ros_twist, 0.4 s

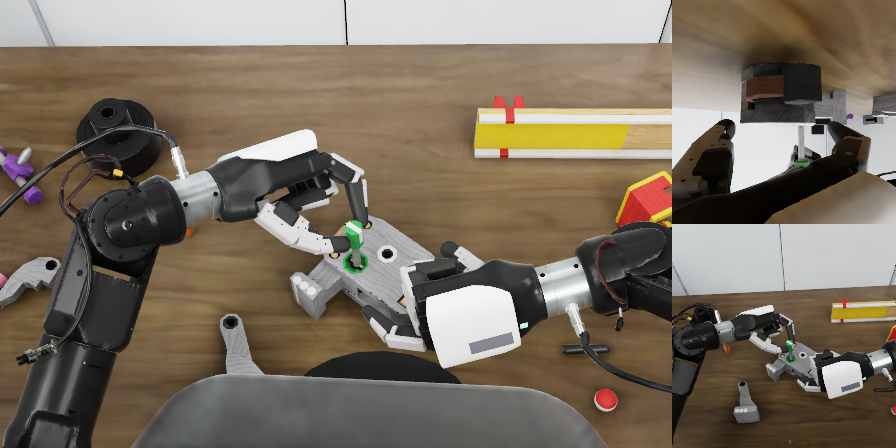R 415 -33 57, 67 55 -50, -64 77 0, 92, tips -5 81 187, -4 193 181, -14 122 115, -33 124 111, -52 127 109. L 446 24 112, -47 -74 -49, 81 -57 9, 16, tips 9 126 177, 7 160 174, 17 123 114, 36 124 110, 55 127 108. Camera -5 -6 864, 52 5 -85, 0 -100 -6

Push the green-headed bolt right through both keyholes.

right_twist: {linear: {x: 0.000, y: 0.000, z: 0.000}, angular: {x: 0.00, y: 0.00, z: 0.00}}
right_gripper: {position: 0.097}
right_thumb: {thumb_x: 0.000, thumb_y: 0.000, thumb_z: 0.000}
right_index: {index_x: 0.000, index_y: 0.000, index_z: 0.000}
right_middle: {middle_x: 0.000, middle_y: 0.000, middle_z: 0.000}
right_ring: {ring_x: 0.000, ring_y: 0.000, ring_z: 0.000}
right_little: {little_x: 0.000, little_y: 0.000, little_z: 0.000}
left_twist: {linear: {x: 0.007, y: 0.004, z: -0.002}, angular: {x: -0.01, y: 0.00, z: -0.07}}
left_gripper: {position: 0.000}
left_thumb: {thumb_x: 0.000, thumb_y: 0.000, thumb_z: 0.000}
left_index: {index_x: 0.000, index_y: 0.000, index_z: 0.000}
left_middle: {middle_x: 0.000, middle_y: 0.000, middle_z: 0.000}
left_ring: {ring_x: 0.000, ring_y: 0.000, ring_z: 0.000}
left_little: {little_x: 0.000, little_y: 0.000, little_z: 0.000}
